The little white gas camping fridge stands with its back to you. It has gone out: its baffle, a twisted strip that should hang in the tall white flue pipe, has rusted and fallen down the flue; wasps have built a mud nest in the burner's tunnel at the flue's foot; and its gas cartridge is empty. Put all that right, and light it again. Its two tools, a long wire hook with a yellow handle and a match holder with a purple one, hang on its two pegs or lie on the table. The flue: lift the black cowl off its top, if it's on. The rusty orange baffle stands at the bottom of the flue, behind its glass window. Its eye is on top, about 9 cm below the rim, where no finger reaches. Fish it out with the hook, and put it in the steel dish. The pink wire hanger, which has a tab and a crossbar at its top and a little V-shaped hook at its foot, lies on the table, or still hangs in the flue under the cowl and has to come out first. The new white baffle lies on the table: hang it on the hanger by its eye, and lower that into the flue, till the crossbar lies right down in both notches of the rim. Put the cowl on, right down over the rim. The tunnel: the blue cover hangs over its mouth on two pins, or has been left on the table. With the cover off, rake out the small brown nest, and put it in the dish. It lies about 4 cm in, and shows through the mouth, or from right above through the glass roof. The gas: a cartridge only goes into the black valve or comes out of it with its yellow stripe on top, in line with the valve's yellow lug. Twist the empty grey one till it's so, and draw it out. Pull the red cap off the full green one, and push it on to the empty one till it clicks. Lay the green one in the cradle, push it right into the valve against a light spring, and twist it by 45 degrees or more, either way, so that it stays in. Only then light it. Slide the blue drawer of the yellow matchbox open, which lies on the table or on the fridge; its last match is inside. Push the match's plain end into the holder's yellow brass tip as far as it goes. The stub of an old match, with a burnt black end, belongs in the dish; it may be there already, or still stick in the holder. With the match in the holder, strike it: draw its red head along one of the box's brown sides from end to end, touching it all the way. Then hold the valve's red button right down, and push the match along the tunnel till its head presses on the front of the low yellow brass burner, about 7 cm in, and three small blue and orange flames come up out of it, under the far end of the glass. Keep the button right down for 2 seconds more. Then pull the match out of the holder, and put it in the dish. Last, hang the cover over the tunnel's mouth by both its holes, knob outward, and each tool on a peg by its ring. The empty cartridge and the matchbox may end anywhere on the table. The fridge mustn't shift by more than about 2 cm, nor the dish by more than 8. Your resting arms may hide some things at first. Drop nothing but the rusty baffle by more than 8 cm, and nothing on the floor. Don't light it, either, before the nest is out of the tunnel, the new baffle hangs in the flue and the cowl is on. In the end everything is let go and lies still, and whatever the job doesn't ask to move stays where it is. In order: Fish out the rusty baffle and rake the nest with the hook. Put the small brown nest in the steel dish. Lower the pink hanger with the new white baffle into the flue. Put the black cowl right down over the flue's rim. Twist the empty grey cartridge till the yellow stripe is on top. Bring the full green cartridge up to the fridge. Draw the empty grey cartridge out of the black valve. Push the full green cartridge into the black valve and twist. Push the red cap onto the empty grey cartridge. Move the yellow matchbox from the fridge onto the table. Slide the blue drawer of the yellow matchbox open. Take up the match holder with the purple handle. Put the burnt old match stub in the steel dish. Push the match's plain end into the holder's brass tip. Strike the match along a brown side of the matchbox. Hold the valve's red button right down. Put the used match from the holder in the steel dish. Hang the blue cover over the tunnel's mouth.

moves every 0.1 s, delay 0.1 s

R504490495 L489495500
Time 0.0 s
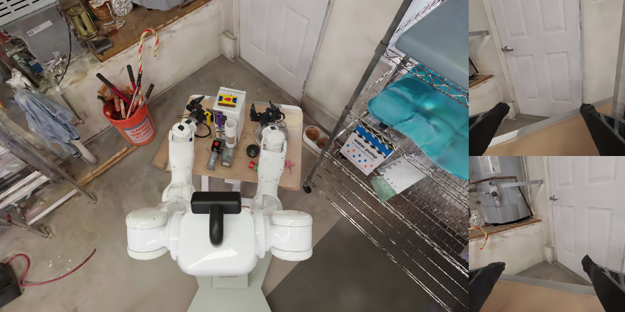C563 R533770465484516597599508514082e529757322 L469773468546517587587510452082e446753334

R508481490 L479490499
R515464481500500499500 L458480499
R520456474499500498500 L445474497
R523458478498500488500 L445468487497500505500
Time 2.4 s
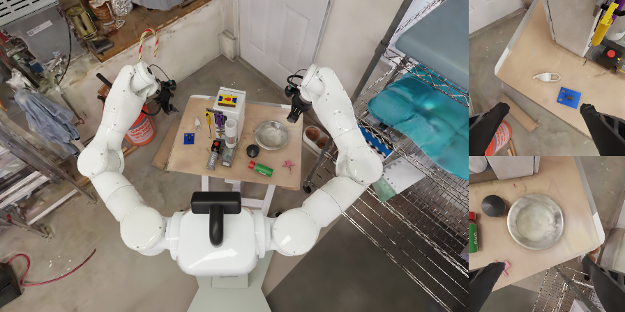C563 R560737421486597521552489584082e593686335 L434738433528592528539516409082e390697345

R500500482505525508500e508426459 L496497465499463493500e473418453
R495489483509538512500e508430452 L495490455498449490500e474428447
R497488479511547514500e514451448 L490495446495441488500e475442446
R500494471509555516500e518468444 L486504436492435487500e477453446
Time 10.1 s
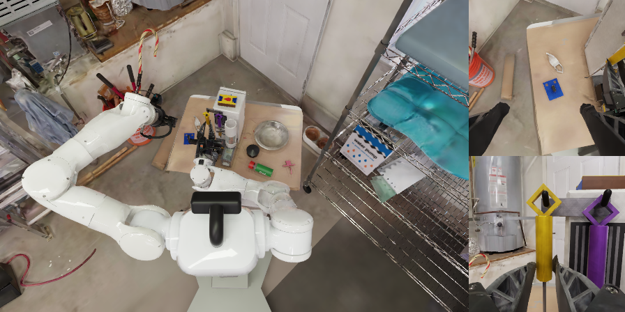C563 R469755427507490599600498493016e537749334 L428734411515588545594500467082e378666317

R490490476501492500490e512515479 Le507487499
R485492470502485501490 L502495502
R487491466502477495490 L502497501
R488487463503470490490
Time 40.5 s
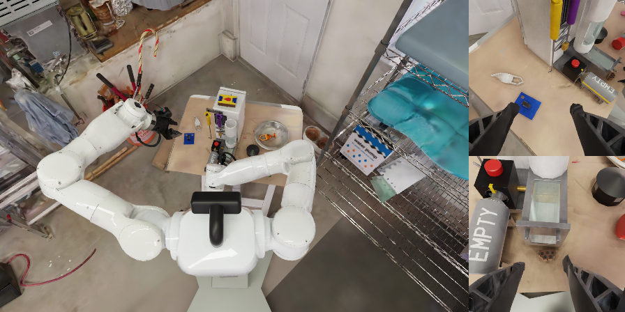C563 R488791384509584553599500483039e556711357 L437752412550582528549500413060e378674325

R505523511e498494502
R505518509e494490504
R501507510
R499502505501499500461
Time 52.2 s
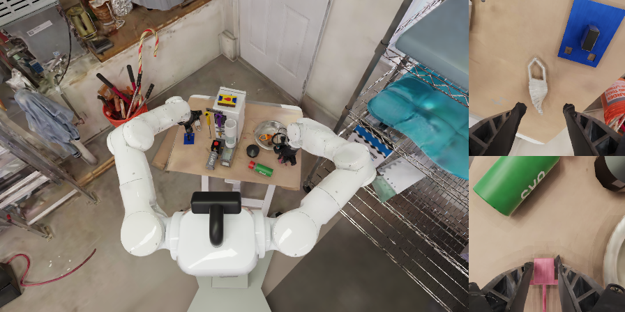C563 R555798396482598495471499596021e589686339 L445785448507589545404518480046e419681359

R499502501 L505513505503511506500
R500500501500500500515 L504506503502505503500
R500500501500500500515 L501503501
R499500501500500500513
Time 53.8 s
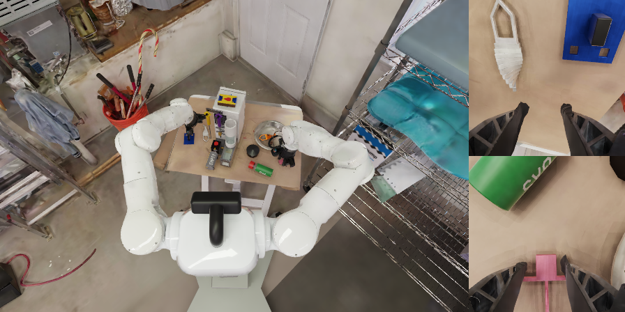C563 R556800395496600499471500596035e587685341 L450789448514590541402518495039e422686360

R496497501509497475500 L513504492490500486489
R495498500508496475500 L513508493494500491493
R494499500507496476500 L514508494497500496494
R495500500507497476500 L513506496
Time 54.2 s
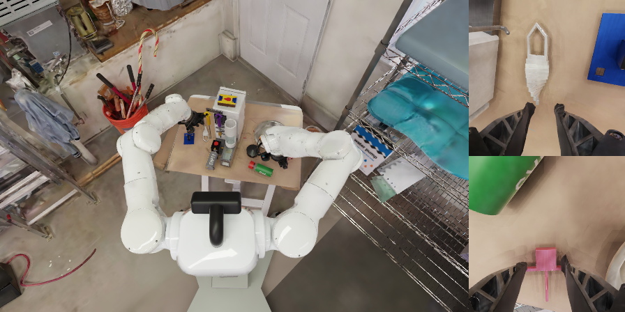C563 R558798396531594511471499596035e577682348 L456790445529591529406533492027e421691361

R494502498505497482500 L508503498
R494503497502496488500 L504501499
R498502498501498494500
R498502499
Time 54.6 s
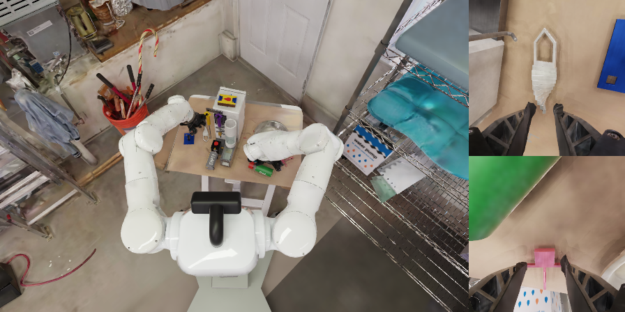C563 R557798396551584517469500595035e565682355 L458791445529591529406533492025e423692361

hold
hold
hold
R500503501 L506507499
R500505501 L510515499
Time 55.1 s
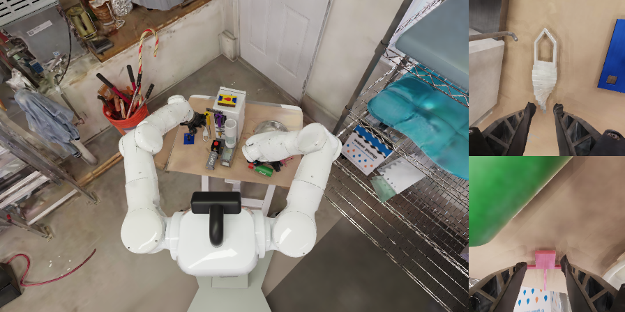C563 R556798396552584517468500595035e564683355 L458792445530591529406533492025e423692361

R500506501 L510518499
R500505500 L507516501
R500504500499500501466 L504509501500501499475
R500504499499500501466 L502504499500501499475
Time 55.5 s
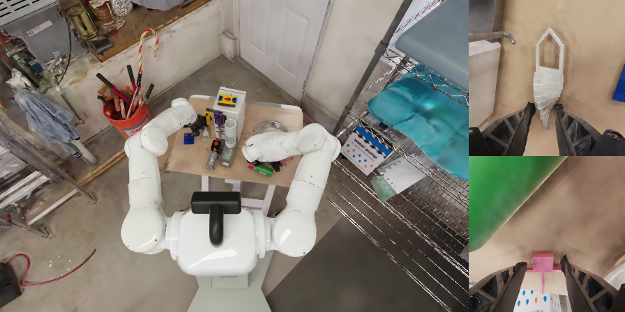C563 R556799397552584518468499595028e563684356 L461797445530591529406534492019e426697362

R501503496499500500479 L500501500500500500488
R501503495499500500480 L499501500500500500495
R501503495499500500480 L499501500500500500495
R501503495498500500480 L499500499500500500495
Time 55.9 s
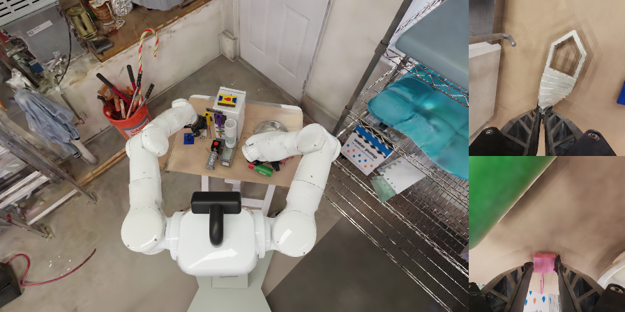C563 R556799397552584519468498595021e564684356 L462797445531591529406534493006e426698362

R501503495 L499500499
R501503496
R501503495
R501503495
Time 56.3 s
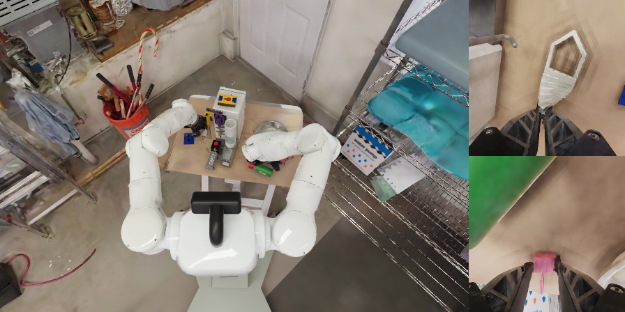C563 R556799397552584518468499595021e564684356 L462797445531591529406534493006e426697362

R501503495
R501503495
R501503495
R501503495
R501503495
R501503495
R501503495
R501503495
R501503495
R501495495 L496492501
R501487495 L492483502
R501481499 L491477504
R501480502 L491478505501500501495
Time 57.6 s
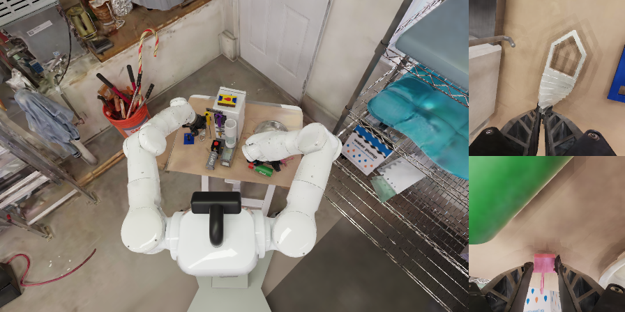C563 R556797396552584517468500595021e564682355 L460794445531591528406534493006e424695361

R501488501 L495486503
R501495500 L499493503
L501498501
L501499501
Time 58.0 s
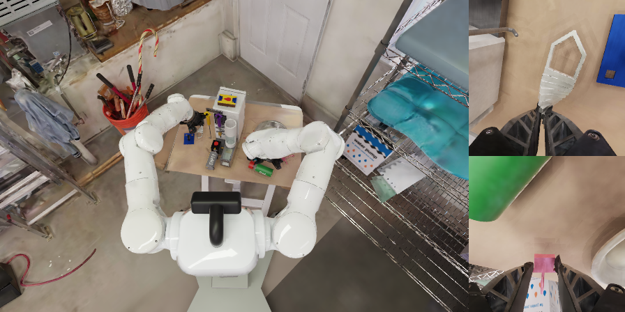C563 R556793396552584517468500595021e564679354 L457790446529591529406533493006e423692361

hold
L502499500
L502499500
L501499501
L501498502
L501498501
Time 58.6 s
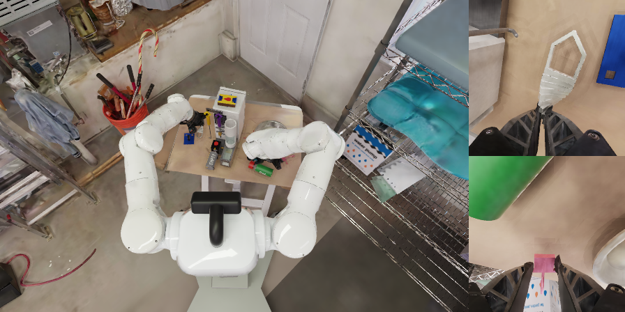C563 R556793396552584517468500595021e565679354 L457790446529591529406533493006e423692361

L502499500
L502499500
L501498501
L501498501
R494491502500501505490 L500489494496495494495
R488481503500503510490 L498480486491490489495
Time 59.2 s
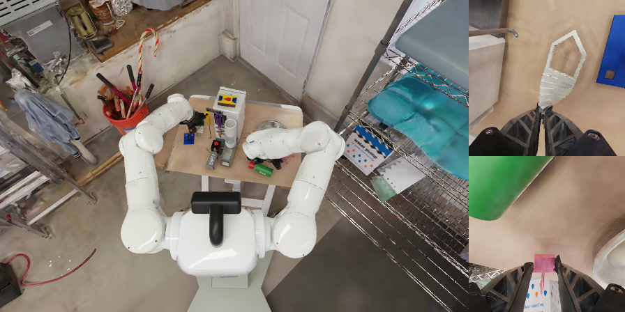C563 R556793396551585517468500595021e566678353 L458790445530591528406534491006e421691361

R479462509502506519490 L493461475485481482495
R473449511502507525490 L491448467480474476495
R472440514503509528490 L488440464479471473495
R473440514502509529490 L486439465479471472495e440481462
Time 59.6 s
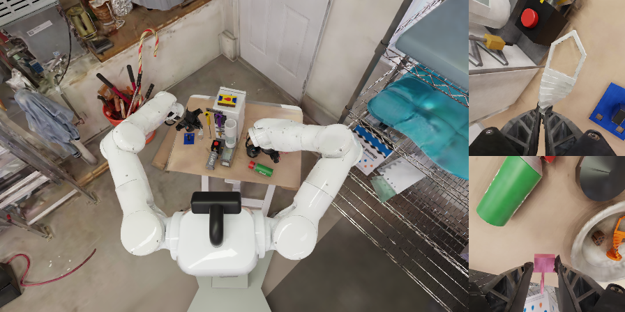C563 R545778398526596514476493597021e576671345 L457777432548586515425549456006e409683355

R473441514502509529490 L493441468479471472495e444490459
R474441514502510528490 L497445470478469472495
R474441514502509528490 L509450474477470471495
R474442513501509529490 L519451479478471471495
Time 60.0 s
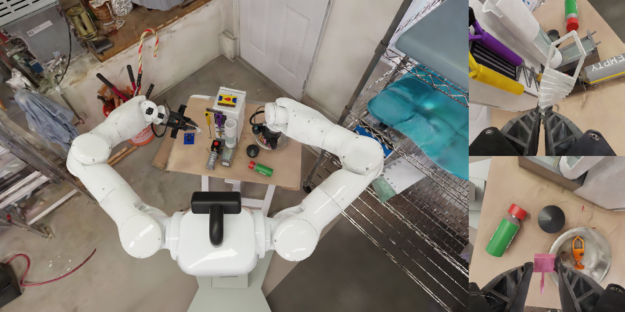C563 R532755402487598514491485598021e588669334 L457756418572568515473547416006e389679341

R474443513501509529490e519515484 L531457485478471471495
R474444513501509528490e516517488 L540460489478470470495e477515474
R474449510499509528490 L544465491477471471495e482518480
R474450511499509528490 L543472489476472471495
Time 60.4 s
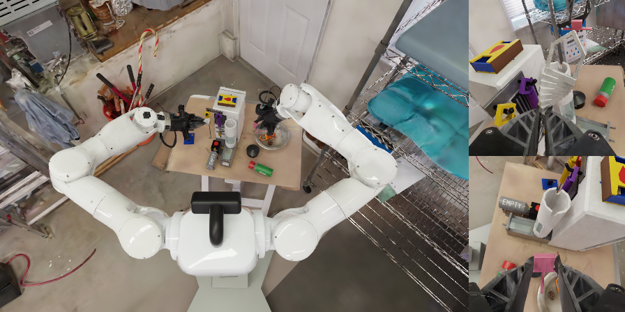C563 R519731406451585519509483598021e595673328 L471738413585542531527516405006e380681331

R473448511500508528490 L541482493479477477495
R474448511500508527490 L539490495483483482495
R477455510500507524490 L535502503490491490495
R480462509500506521490e504516500 L533513506495497496495
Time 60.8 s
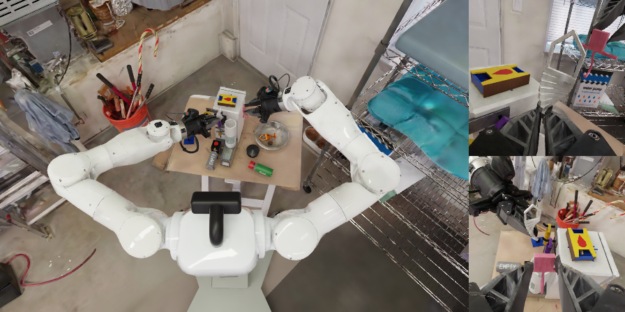C563 R508710410426563526524488596021e597677326 L484730412583527548554481418006e378685329

R487477506499504514490e502514501 L525515509e516507523
R493492503498503508490 L520513506e513508518
R497499502498502503490 L509511503
L504505501
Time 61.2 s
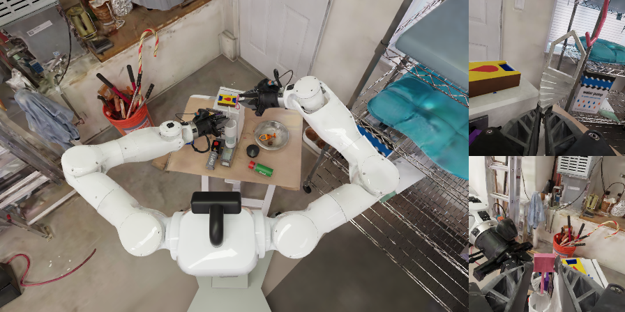C563 R502698413416545531532494595021e598681326 L494734414583526549555476420006e384687338

L502499501
L501499501
L501499501
L501499501
L501499501
L501499501
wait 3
R498508500
R495515500
R489515500
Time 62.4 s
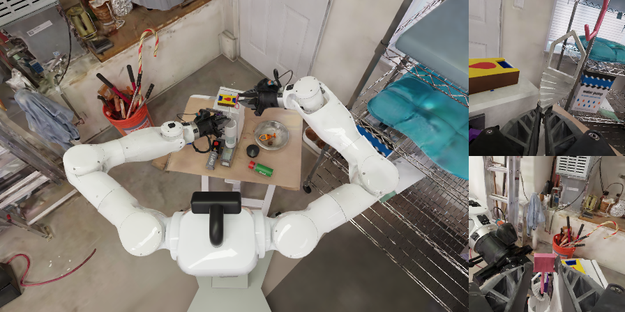C563 R501699413416544532533495594021e598681326 L495735415583526549555475420006e384687338

R485510502
R483502501
R485498502
R492493501
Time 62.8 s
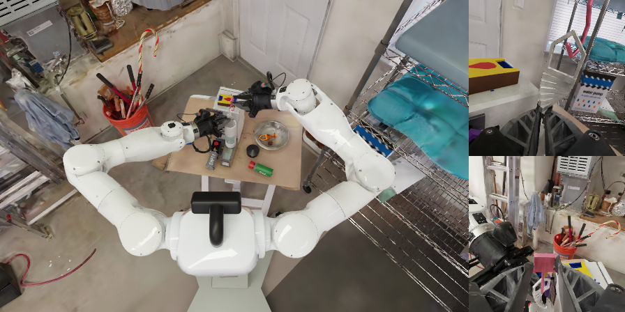C563 R496702414416545531532495594021e597682329 L495735415583526549555475420006e384687338

R497490500
R500491500
R500495500
hold
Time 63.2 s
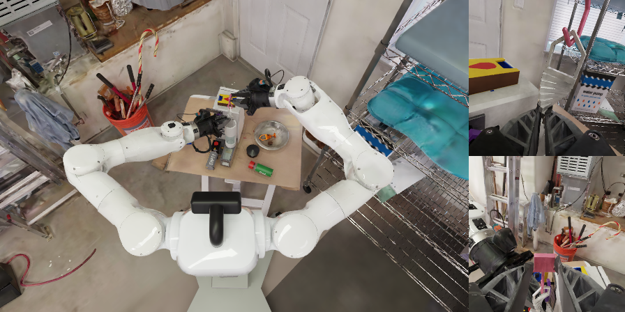C563 R495700414416545531532495594021e596681330 L495735415583526549555475420006e384687338

hold
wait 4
L500501500500500500526
L500500500500500500526
L500500500500500500520
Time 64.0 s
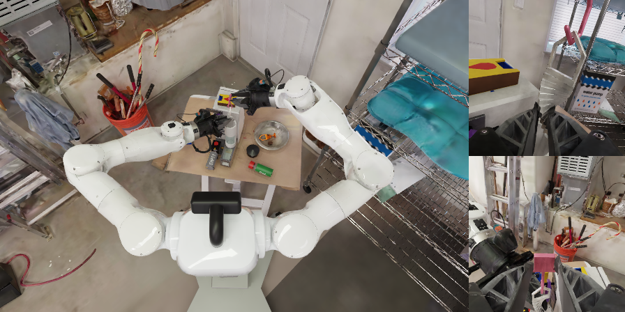C563 R495700414416545531532495595021e596681330 L495735415583526549555475420019e384687338

hold
hold
hold
hold
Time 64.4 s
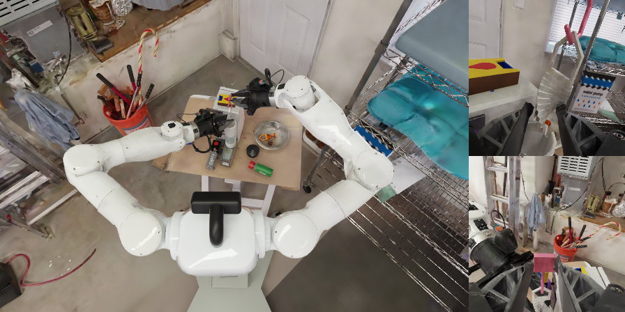C563 R495700414416545531532495595021e596681330 L495735415583526549555475420031e384687338

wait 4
L491497494
L482494488
R500505501 L467498485504502500500
R500509503 L457504484507505500500
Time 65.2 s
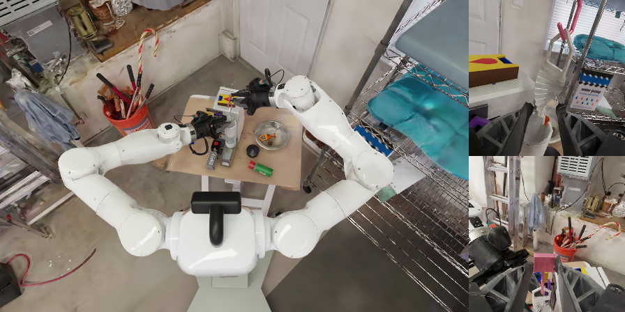C563 R495699414416544531532495595021e596681330 L491735411584527548554476419031e381688334

R500518503499505500490 L449522488510508500500
R500523502499509500490 L447534492514511500500
R501527498499511500490 L451542494512510502500
R502529498499513499490 L459540494510509502500e497520495
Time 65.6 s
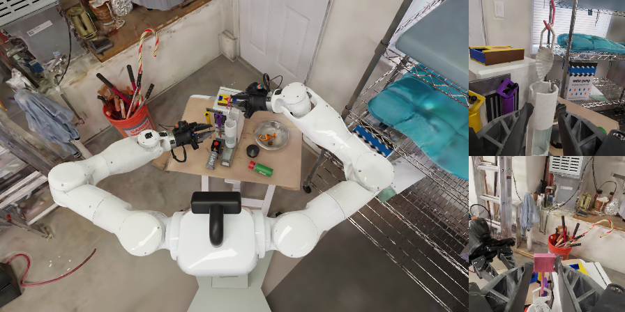C563 R494705416419544539540494591021e597683329 L473743406590519538541491409031e374693325

R501527497498520500490 L473528495506506501500e499516498
R500525497498526500490 L481527494501503502500
R499523494499529500490 L492512496
R498523494499530500490e491514516 L497503499
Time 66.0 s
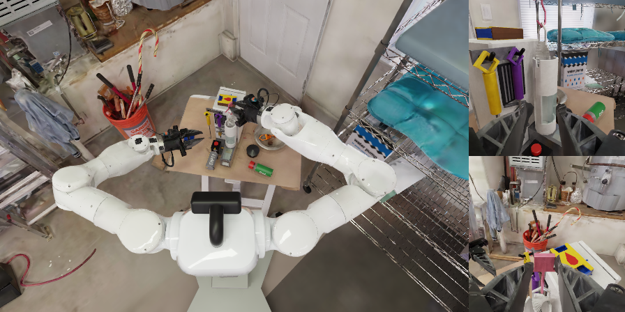C563 R495714417436544563568494573021e599687327 L463752404593518533533500406031e374698325

R495523493499531500490e480516530
R492527491498532500490
R489528490497532499490e452514552
R487526490498531499490e438513555
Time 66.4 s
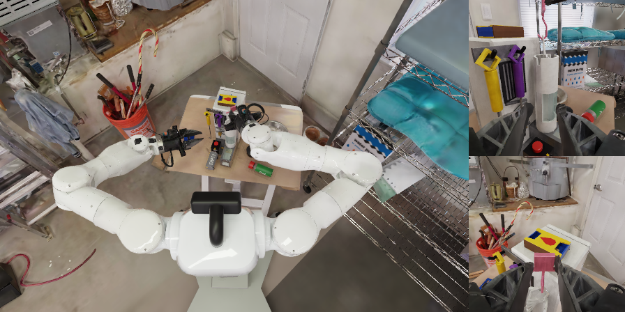C563 R498721417472543586594495534021e591690337 L463753404593518532533500406031e374698325

R484524490498528500490
R483523492498524500490
R485514496500518499490
R492485507507516497490e425411501
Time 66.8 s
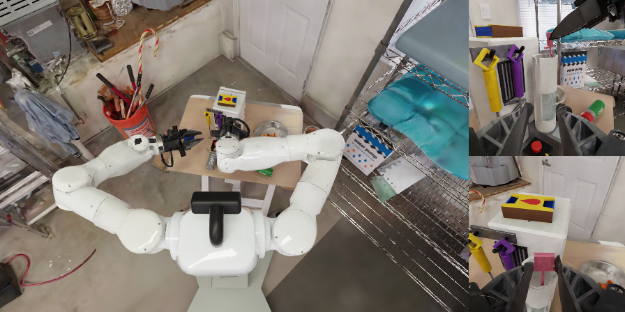C563 R497736413508550586600497493021e567685353 L463753404593518532533500405031e374698325

R489482508507513497490e434442495
R489493504505512498490
R492503501503506499490
R494508501501501498490
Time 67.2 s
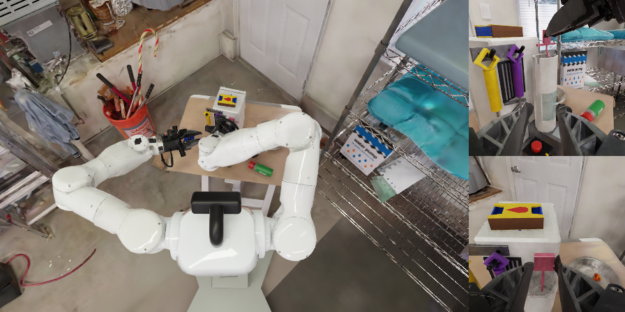C563 R495734415527545585596495472021e544663354 L463753404593518532533500405031e374698325

R498506502e487493497
R498503501e490492496
R497496502
R498497502
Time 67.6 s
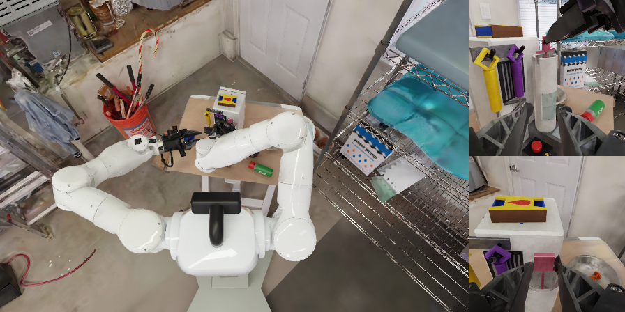C563 R495737414528545585596494472021e539661353 L463753404593518532533500405031e374698325

R499499501
hold
hold
hold
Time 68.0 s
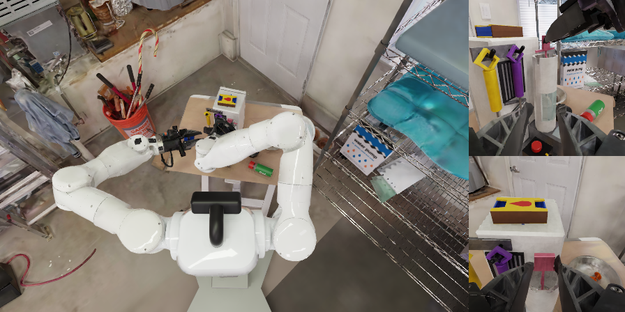C563 R494736415528545585596494472021e539661353 L463753404593518532533500405031e374698325

hold
hold
hold
hold
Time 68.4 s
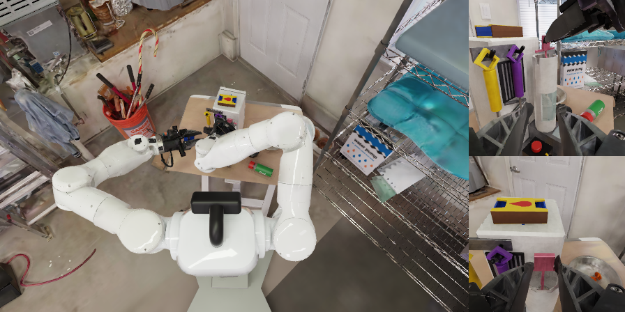C563 R494736415528545585596494472021e539661353 L463753404593518532533500405031e374698325

R501503501
R501507502
R501510501
R500511499e485492495
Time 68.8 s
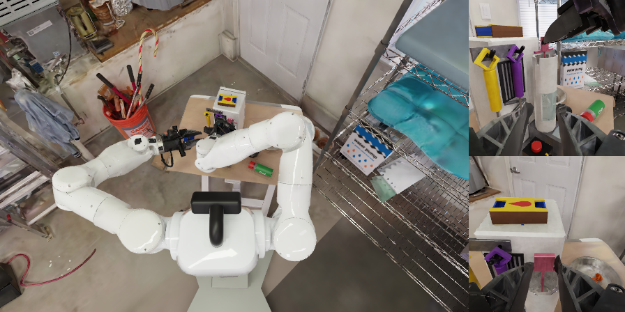C563 R495737415528544585596494472021e538661353 L463753404593518532533500405031e374698325

R499511499e482489493
R497504500
R498502500
R500502499
